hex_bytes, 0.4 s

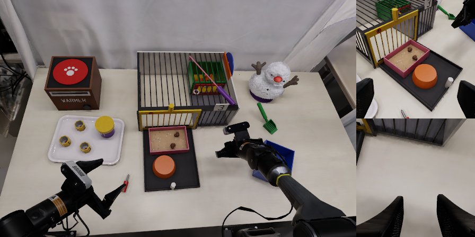R 279 753 323, -3 86 51, 95 -14 28, 36. L -120 624 162, 62 46 63, 72 -2 -69, 89. Camera 867, 9 87 48, 99 -10 0

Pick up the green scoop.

8ADACA8DE6857007C7A3166D8955B573F86B887000
